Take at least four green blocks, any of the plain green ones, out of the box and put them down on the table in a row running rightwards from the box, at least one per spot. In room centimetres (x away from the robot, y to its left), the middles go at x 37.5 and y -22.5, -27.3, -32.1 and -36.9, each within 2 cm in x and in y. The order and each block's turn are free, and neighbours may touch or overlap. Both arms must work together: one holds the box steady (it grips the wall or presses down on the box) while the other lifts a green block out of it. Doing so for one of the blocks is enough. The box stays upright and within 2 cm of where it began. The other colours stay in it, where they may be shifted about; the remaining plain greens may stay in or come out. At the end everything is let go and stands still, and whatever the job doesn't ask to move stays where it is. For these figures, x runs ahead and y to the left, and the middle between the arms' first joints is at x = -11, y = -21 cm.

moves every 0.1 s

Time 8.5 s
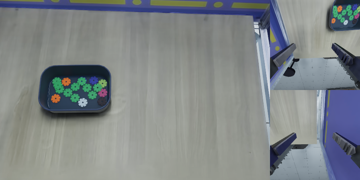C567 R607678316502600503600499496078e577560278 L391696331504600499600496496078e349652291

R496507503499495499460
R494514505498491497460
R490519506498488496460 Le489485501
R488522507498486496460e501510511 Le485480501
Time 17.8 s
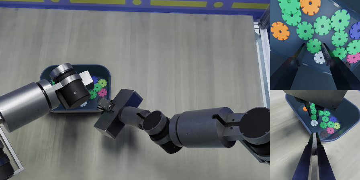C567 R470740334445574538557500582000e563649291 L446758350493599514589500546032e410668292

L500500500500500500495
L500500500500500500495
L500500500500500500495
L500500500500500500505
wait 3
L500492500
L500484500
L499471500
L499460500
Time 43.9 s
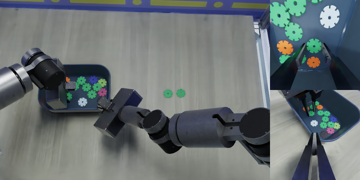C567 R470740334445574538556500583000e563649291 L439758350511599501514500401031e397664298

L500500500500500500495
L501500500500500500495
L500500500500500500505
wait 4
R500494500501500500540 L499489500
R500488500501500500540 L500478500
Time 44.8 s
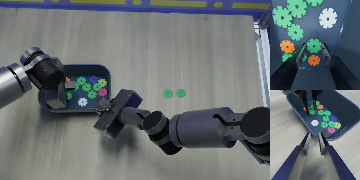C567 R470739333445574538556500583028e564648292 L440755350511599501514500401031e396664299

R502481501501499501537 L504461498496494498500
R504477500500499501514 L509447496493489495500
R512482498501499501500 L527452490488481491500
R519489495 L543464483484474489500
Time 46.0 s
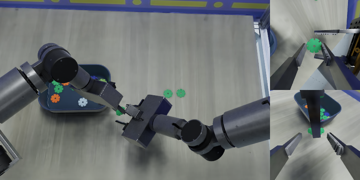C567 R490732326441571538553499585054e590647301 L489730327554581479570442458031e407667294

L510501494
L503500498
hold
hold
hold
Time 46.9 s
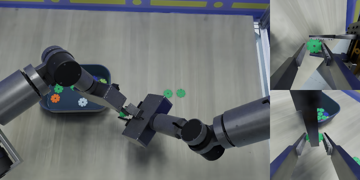C567 R490731326441571538554499584031e590646301 L491730326555581479570442458031e408667294

R500500500500500500494
R500500500500500500494
R500500500500500500504 L500500500500500500514
L500500500500500500513
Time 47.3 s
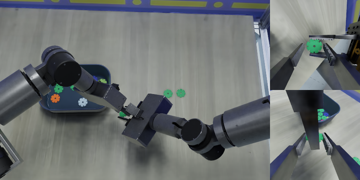C567 R490731326441571538554499584031e590646301 L491730326555581479570442458043e408667294

hold
hold
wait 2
L492492503
L485485506
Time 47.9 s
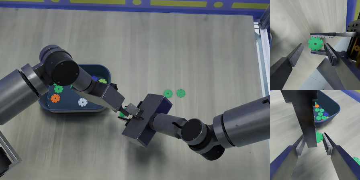C567 R490731326441571538554499584031e591646301 L489728326554581478570442458045e406667294

R508500502 L469494515501497505500
R516501505500502500500 L454503524503493509500e470495508
R525506519500509500500 L444512529506487515500e467497505
R529510529500515500500 L439519531507484519500
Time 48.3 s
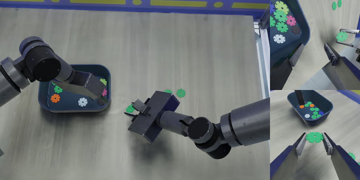C567 R497732331444571543561500580031e595648301 L469730338542590491584457466045e395666297

R532515538500522500500 L439519532508483521500
R531518544500527500500 L440518532508482522500
R529521542500524500500 L440522531508483520500
R527523538500521500500e486508494 L441525529508484518500
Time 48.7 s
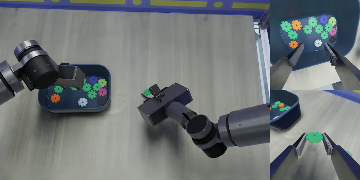C567 R512740349463571560585500552031e594654297 L444739352513599511599489488045e391666297

R518527527500512500500e485506494 L455531520505490513500
R509528515 L469536512503494508500e509508493
R504524506 L480531506501497504500e509509492
R501519501 L491522501
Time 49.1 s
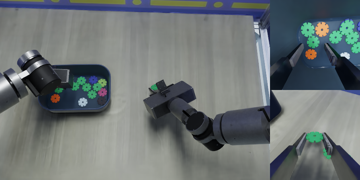C567 R517751356468570563589499546031e590658294 L431753357500599515600500496045e393668295

R500509500 L497511500
R499502499e496497501 L500502500
Re497496502
hold
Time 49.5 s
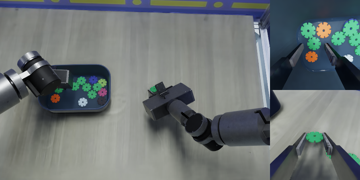C567 R516753355468571563589499546031e588659294 L431755357501599515600500496045e393668295

hold
hold
hold
hold
R501503500 L500502501
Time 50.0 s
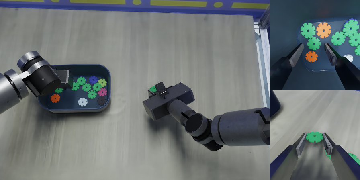C567 R516753356468570563589499546031e588659293 L431755357501599515600500496045e393668295

R500506500 L500505502
R500506500 L500504502
R500505499 L501503500
R500504499 L500501500
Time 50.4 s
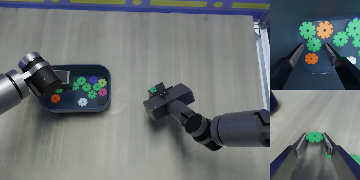C567 R517755356468570563589499547031e588661293 L431757357501599515600500496045e394668295

R499502500
hold
hold
hold
hold
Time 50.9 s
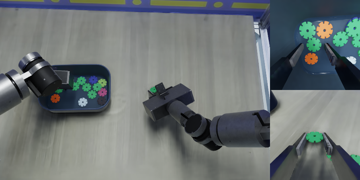C567 R516755356468570563589499547031e587661292 L431757357501599515600500496045e394668295

R500500500499501500523 L500501500
R500500500499500500523 L500501501
R500500500500500500507 L500501501
L500502501
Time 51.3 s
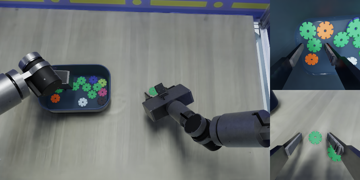C567 R516755355467571562588500547054e587661292 L430757358500599515600500496045e395668295

L500503500
L500503500
L500503500
L500502500
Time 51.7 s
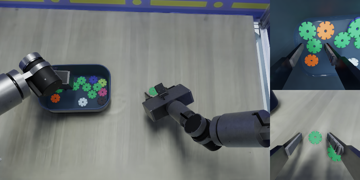C567 R516755355467571562589500546054e587661292 L430758358501599515600500496044e395668295

hold
hold
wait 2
L500501501501500499482
L500500501501500500482
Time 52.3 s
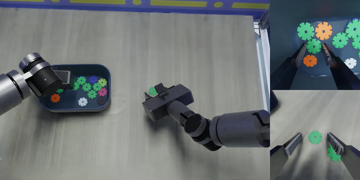C567 R516755355467571562589500546054e587661292 L431758358501599516600499496032e395668295

L500500500500499500494
L500500500500500500495
L500500500500500500495
L500500500500500500505
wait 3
R500494499 L501491500
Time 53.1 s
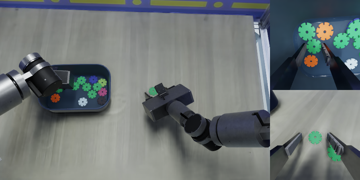C567 R516755355467571562589500546054e587660293 L431757358501599516600500496032e395668295

R500487499 L503481500
R497478496 L508465499499502498500
R494471492 L512452497499503495500
R487470483500497500500 L526454490498508490500
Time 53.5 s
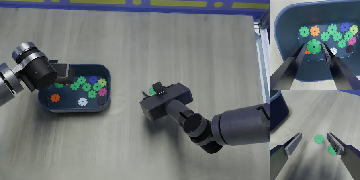C567 R513745351467571562588500547054e589654297 L436742356508599514599494491032e391667296

R482472474500494500500 L538461483496512486500
R477477468500486500500 L547477477495514483500
R474481466500480500500e501479510 L554489473495516481500
R475483466500478500500e500478510 L557494471494517480500
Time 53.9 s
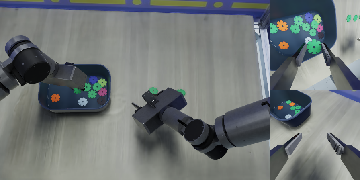C567 R502735338454571553575500566054e590647301 L457732346535594501590467471032e391668295

R476483468501478500500 L557495471495516481500
R479486473501482500500 L557495471495514483500
R480490477500487500500 L556496471495512484500
R483496485500492500500 L548497475497508490500
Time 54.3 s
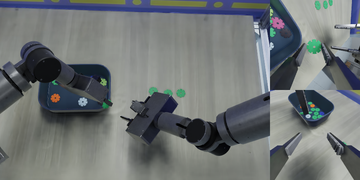C567 R493730328442571541558500582054e589641303 L480730333555583485572445458032e398669294

R485500491500494500500 L540499478499504495500
R492502496500497500500 L529500484e508499500
R497501499 L519501489e503497503
L508500495
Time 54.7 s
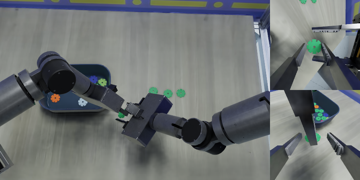C567 R490731327441571539554499584054e587641302 L490730326557580483569442456032e402669293

L502499499
hold
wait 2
R499502499
R498505497
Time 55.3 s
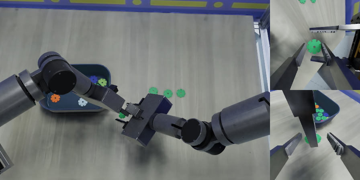C567 R490731326441571539554499584054e587642302 L491730326557580483569442456032e403669293

R499503497
hold
hold
hold
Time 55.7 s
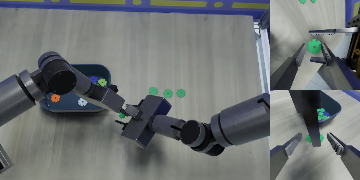C567 R489732326441571538554500584054e587642302 L491730326557580483569442456032e403669293

R500499501500500500471
R500498501500500500471
R500499501500500500490
R500499500500500500493
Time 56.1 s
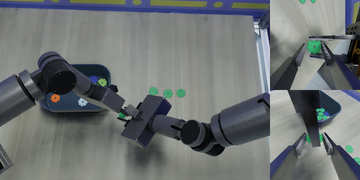C567 R489732326441571538554500584032e587642302 L491730326557580483569442456032e403669293

R500499500500500500493
R500500500500500500493
L500501500500500500529
L500500500500500500529
L500500500500500500511
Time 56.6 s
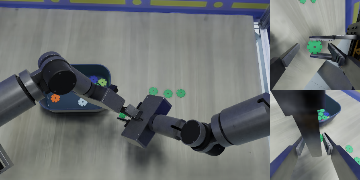C567 R490732326441571538554500584032e587642302 L491730326557580483569442457061e402669293

hold
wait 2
L495494501
L490488503
R511501505500501500490 L478485512501499503500
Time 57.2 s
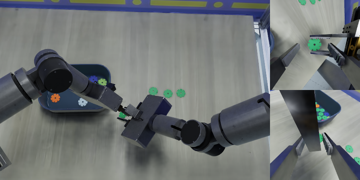C567 R490732326441571538554500584032e587643302 L488727327556581484569443456061e401668295

R521502511500502500490 L469484520501499505500
R522510531500509500504 L461489528505496514500
R520517549500516500500 L456492533509494523500
R517524555500519500490 L455493534510494526500
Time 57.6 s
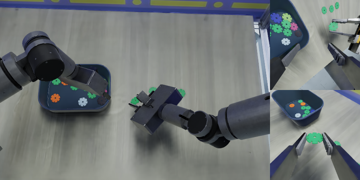C567 R500737341448571548567499574032e590646301 L471723340536593495584466457061e397661301

R514528556500520501490 L458493533510493526500
R509536538499514501504 L464493528508495521500
R503541518499506500500 L471493523506496515500
R500532506500502500490 L480496516504497509500e510498500
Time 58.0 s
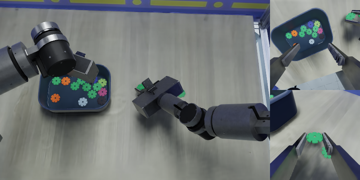C567 R504751357457570557579499561032e583658293 L457720352508599508592495462061e401653305

R499523499 L486497512502499506500e509502498
R499511498500499500504e491504494 L493500504
R499503498e495496501
R499499501500499499490
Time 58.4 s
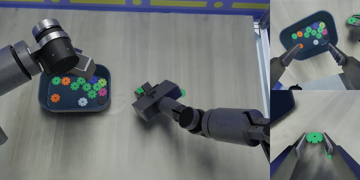C567 R504756356457571556579500561032e580661290 L454720354504599509593500462061e403653305

hold
R500500500500500500504
hold
R500500499500500500522
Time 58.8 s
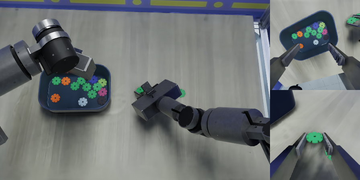C567 R504756356457571556579500561039e579661290 L454720354504599509593500462061e403653305

R500500500500500500522
R500500500500500500507
hold
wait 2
R500496500
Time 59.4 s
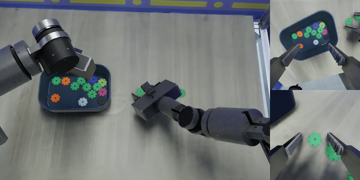C567 R503755355457571556579500561054e580660291 L454720354504599509593500462061e403653305

R500493500
R506475500500502500500
R511458498500504500500
R530457497500515499500
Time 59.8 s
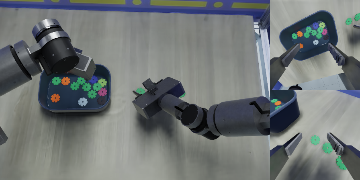C567 R507743354460571558583501556054e585650298 L454720354504599509593500462061e403653305

R540461491500525500500
R536470496501520499500
R526481494500512500500
R514490498500506500500
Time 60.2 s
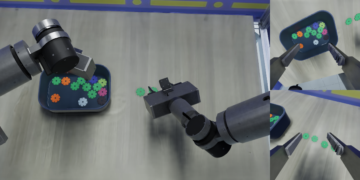C567 R519732350476571566594500534054e589641303 L454720354504599509593500462061e403653305

R504498500e498493502
Re497495501
hold
hold
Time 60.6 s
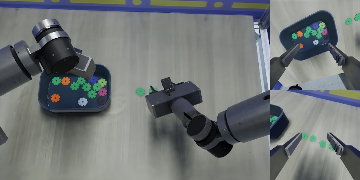C567 R520731350477571567594500533054e589640303 L454720354504599509593500462061e403653305

hold
hold
hold
hold
